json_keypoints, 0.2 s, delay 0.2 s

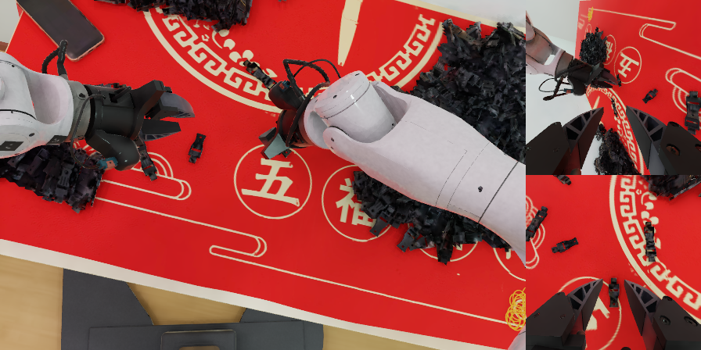R 449 -137 48, 27 29 -92, 70 -71 -2, 37. L 420 27 169, 20 -75 -63, -25 58 -77, 46. Camera 148 -4 846, 27 -13 -96, -2 -99 13
{"right": {"points": [416.8, -172.3, 157.7, 429.3, -116.7, 48.3, 469.6, -157.5, 47.2]}, "left": {"points": [395.7, 117.3, 244.7, 411.7, 46.8, 143.3, 428.4, 8.1, 194.7]}}

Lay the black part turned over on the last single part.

{"right": {"points": [418.8, -171.7, 147.1, 428.5, -119.2, 35.8, 470.7, -159.0, 35.8]}, "left": {"points": [395.6, 117.4, 244.6, 411.4, 47.4, 142.6, 428.5, 7.7, 195.3]}}
